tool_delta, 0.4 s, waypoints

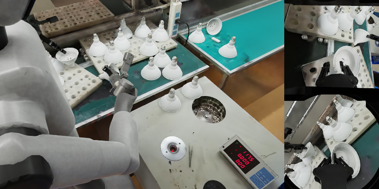R -183 654 735, -40 29 87, 74 67 11, 7. L -448 632 849, 64 76 4, 56 -43 -71, 36. Camera 811, 0 77 64, 100 0 0

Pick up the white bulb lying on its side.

R509494495500500501493 L532513469498502502502
